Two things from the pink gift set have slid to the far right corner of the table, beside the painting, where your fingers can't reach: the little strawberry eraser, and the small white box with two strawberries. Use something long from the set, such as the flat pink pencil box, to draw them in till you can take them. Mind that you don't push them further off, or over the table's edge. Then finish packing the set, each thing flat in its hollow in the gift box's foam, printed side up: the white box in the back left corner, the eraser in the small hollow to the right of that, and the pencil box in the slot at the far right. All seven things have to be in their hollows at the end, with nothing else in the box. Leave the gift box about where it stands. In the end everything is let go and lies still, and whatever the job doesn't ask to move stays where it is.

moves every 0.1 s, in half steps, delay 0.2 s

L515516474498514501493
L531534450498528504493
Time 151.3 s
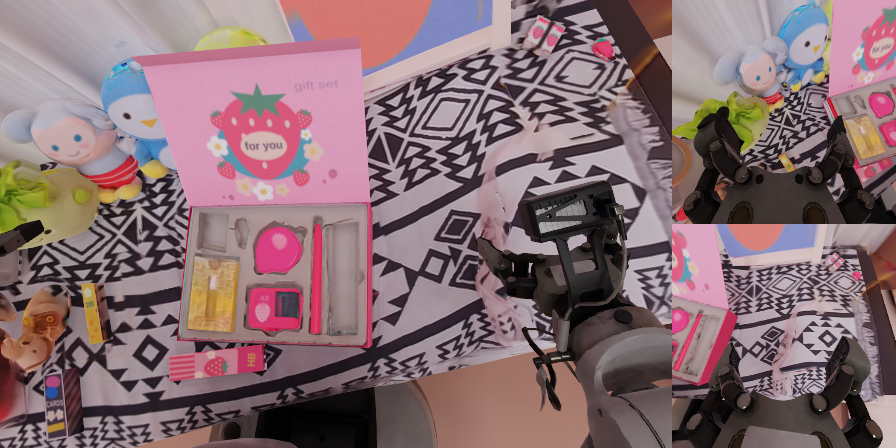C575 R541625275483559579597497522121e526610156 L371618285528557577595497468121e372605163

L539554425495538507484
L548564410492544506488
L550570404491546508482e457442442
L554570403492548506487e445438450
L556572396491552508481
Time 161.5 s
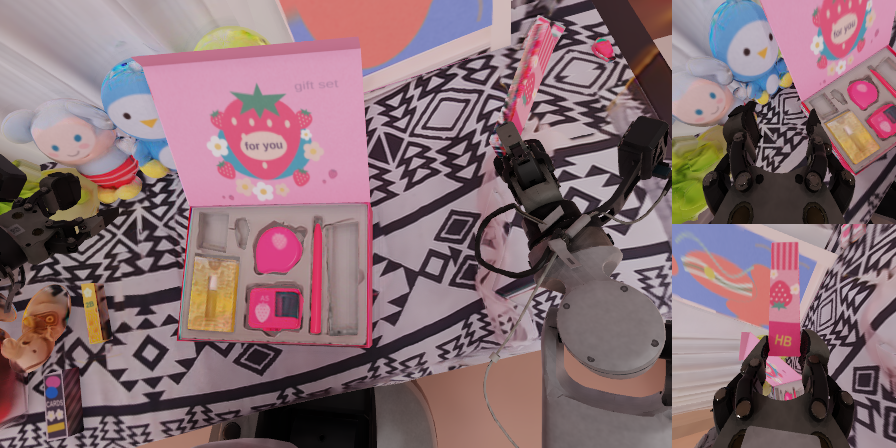C575 R538625304484530594536590477041e539610167 L395628289541561568585501448065e319547201

R561494554495552569490e396536590 L452512501500468497500
R551494554498550569490e387524602 L476508499500484497500
R540490557504550573490 L496504498
R526492556506550573490
R516492557509548573490
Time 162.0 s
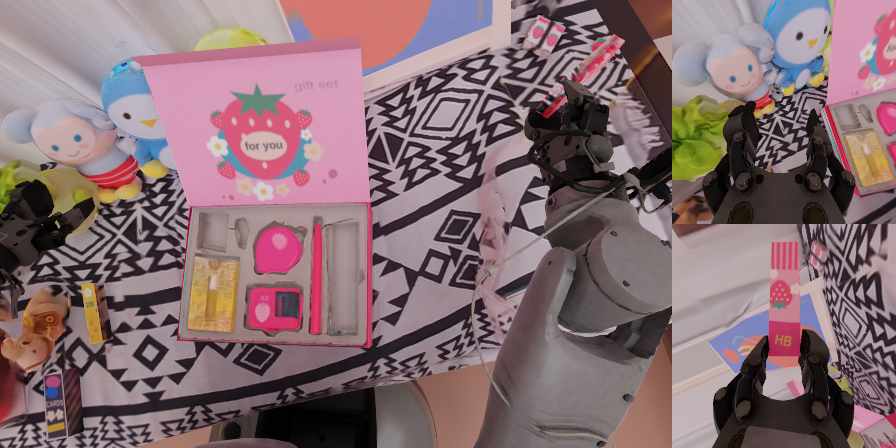C575 R554625317510534593465589471041e515618187 L383630291522559578597499474065e319547201

R505492559510544575490
R500492560512544573490
R496488561514544572490e444444592
R495490559512542571490e463446578
R499492548509534558490
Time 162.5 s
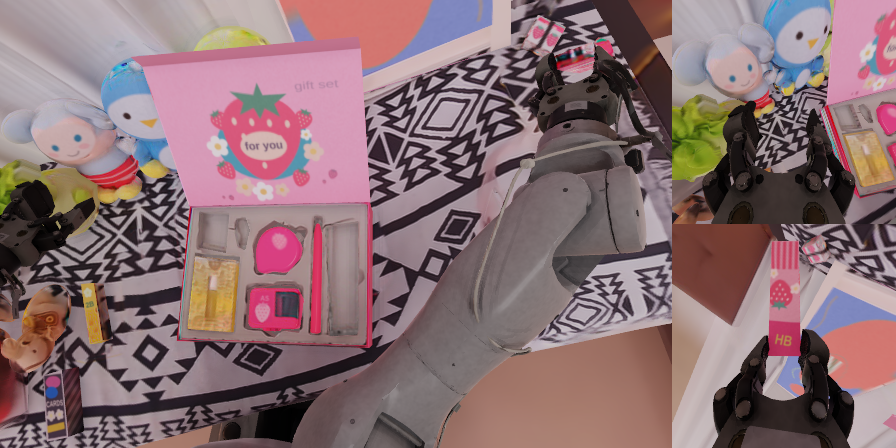C575 R560624330526540588412547505041e491609215 L383630291522559578597498474065e319547201

R496490542510530549490
R497492534508522538490
R496494527506516529490e511490519
R500494516502508514490e515504503
R500498506
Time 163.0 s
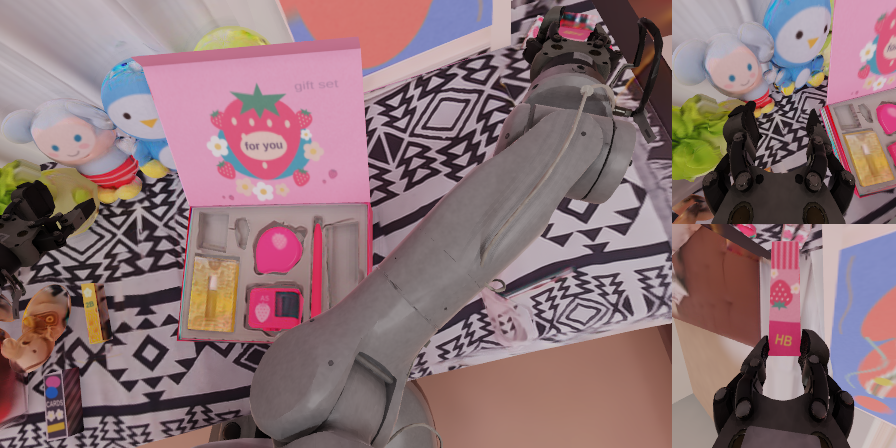C575 R561624339531547583406503533041e485599229 L383630291522559578597498474065e319547201

hold
hold
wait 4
R506506523503502497490
R512514545506504498490
R519520573509504495490
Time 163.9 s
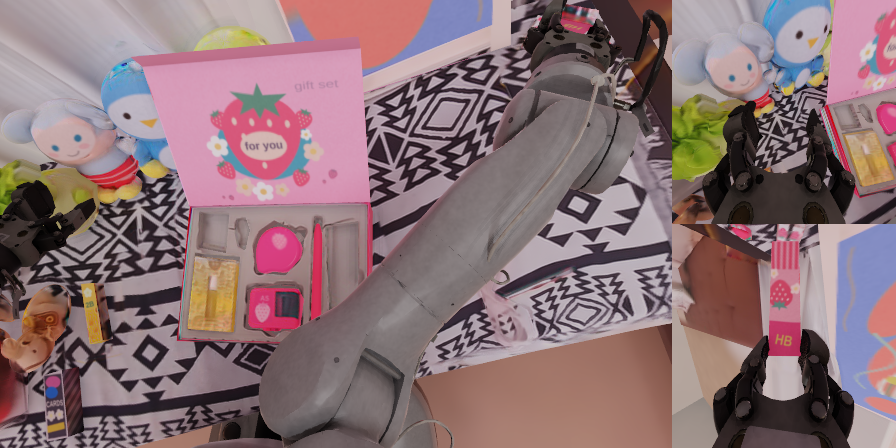C575 R561624341531547582406500535041e488599230 L383630291522559578597498474065e319547201

R526524590510506494490e578492537
R523532590509506495490e587484542
R523538583506504495490
R518540556
R513540531
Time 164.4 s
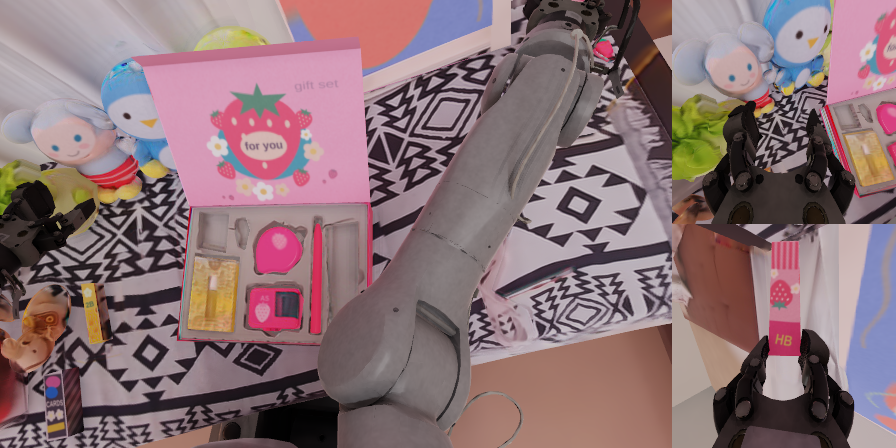C575 R566631360538539584409501541041e502597237 L383630291522559578597498474065e319547201

R511534517494502502490
R507528512491502505490
R502500509482502510490
R500484500473506515490
R494476490476508512490
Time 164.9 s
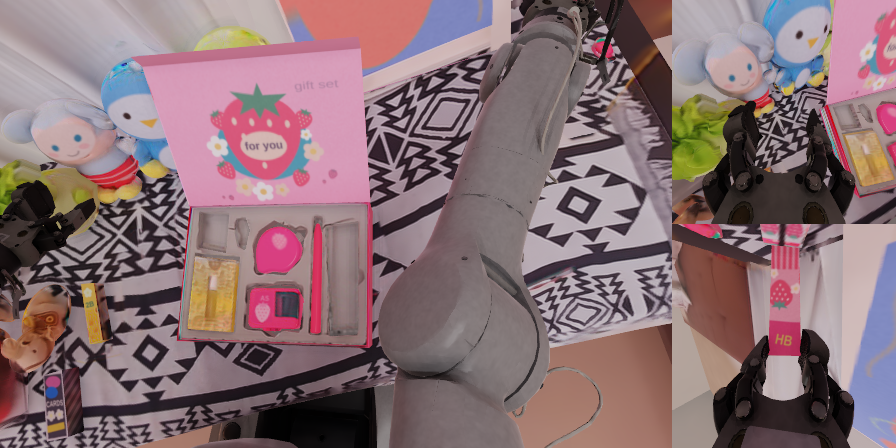C575 R568640366538544581409501541041e515589244 L383630291522559578597498474065e319547201

R484480484481506511490
R474488469486506509490
R468488459494506505490
R461498447495504504490
R457502442495504504490
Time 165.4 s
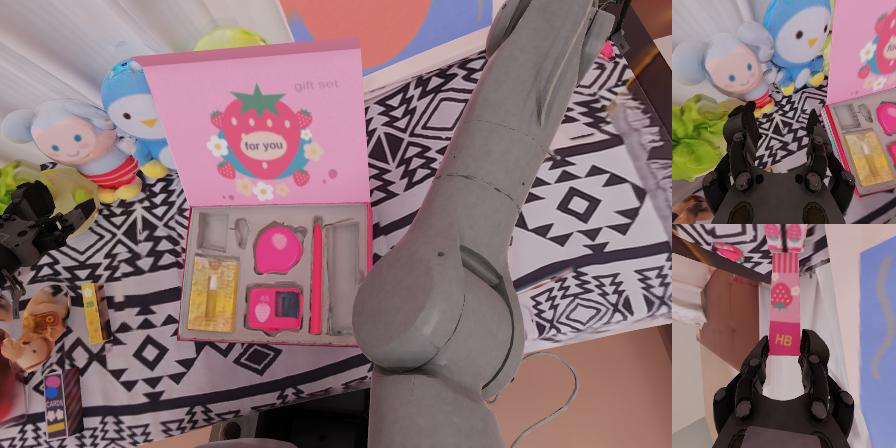C575 R566637361537562569412501547041e508588245 L383630291522559578597498474065e319547201

R457500437
R454500436498500501490
R455504431497500503490
R455500431e454536439
R460500440497500503490e471538441
